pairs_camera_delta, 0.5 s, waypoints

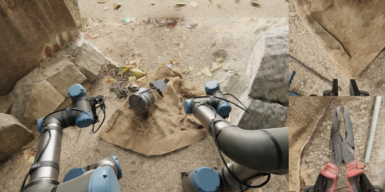R 484 156 1114, 41 66 63, 88 -11 -46, 56. L -288 140 1040, 9 53 84, 35 78 -52, 22. Camera 1110, -1 -55 -83

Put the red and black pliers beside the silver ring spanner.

R: position x=+11 y=+17 z=+16 rotation rx=-0.2 ry=+0.0 rz=+0.0 grip=-40 | L: position x=+0 y=+0 z=+0 rotation rx=+0.1 ry=+0.0 rz=-0.1 grip=+1
